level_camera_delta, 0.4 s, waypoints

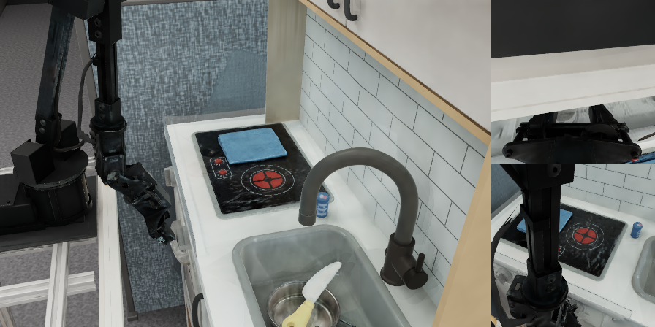R -131 530 627, 37 89 27, -25 -18 95, 40. Camera 553, 0 54 84, 100 0 0

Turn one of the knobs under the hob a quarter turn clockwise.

R507503502499501499501
